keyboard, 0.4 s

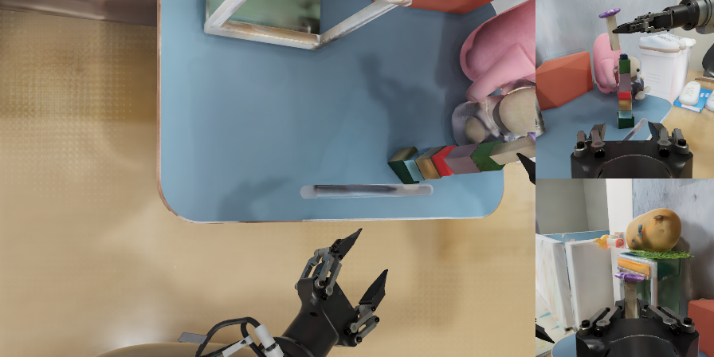R 507 442 60, -80 16 58, 59 4 80, 16. L 369 555 -59, 76 34 55, 59 0 -81, 61. Camera 716, 39 92 5, 92 -39 0

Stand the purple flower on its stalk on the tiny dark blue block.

R> d24 r7 i4 q2 j3 x16
